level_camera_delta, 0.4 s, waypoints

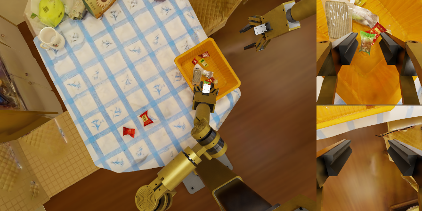R 362 737 312, -14 99 10, -29 -13 95, 59. L 232 858 141, 28 82 51, 96 -22 -18, 36. Camera 908, 0 100 5, 100 0 0

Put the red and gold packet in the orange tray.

R500500500500500500501 L496473496500501500501
